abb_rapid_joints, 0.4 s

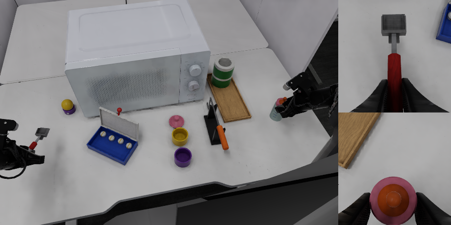R joints -45 102 -54 53 43 -110, 332 -465 78, 52 22 -82, 42 -91 2, 46. L joints 26 71 -35 -35 41 70, 264 353 150, 51 -16 -84, -30 -95 -1, 14. Camera -142 37 796, 58 -12 -80, -19 -98 0
T_ROB_R: MoveAbsJ [-45.2,102.1,-53.9,53.0,42.9,-109.5], vmax, fine, tool0;
T_ROB_R: g_MoveTo 46.0;
T_ROB_L: MoveAbsJ [26.4,71.0,-35.3,-35.4,41.3,70.3], vmax, fine, tool0;
T_ROB_L: g_MoveTo 13.7;

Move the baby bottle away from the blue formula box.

T_ROB_R: MoveAbsJ [-45.1,102.6,-52.9,55.2,42.3,-111.2], vmax, fine, tool0;
T_ROB_R: g_MoveTo 38.9;
T_ROB_L: g_MoveTo 0.0;
